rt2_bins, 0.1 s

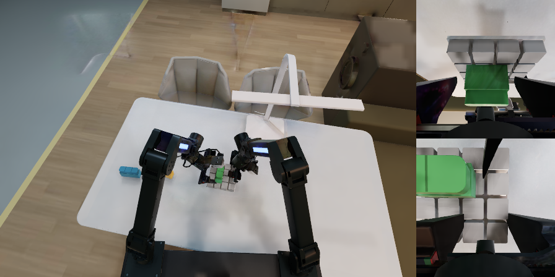R 393 -35 95, 3 33 -94, 99 -13 -1, 56. L 356 29 126, -11 -66 -74, 99 -15 -1, 83. Camera -121 33 1109, 56 4 -83, 6 -100 0

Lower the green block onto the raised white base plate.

0 128 128 128 128 128 128 207 130 140 134 128 128 128 0
